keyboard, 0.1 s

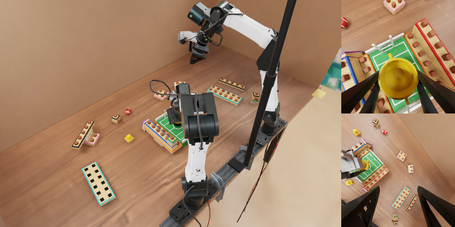R 96 598 974, -38 91 19, 0 -20 98, 77. L 33 823 808, -15 83 54, 96 0 27, 64. Camera 912, 0 70 71, 100 0 0

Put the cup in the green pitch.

R> a16 f17 w11 k1 e4 j1 z15 L> x5
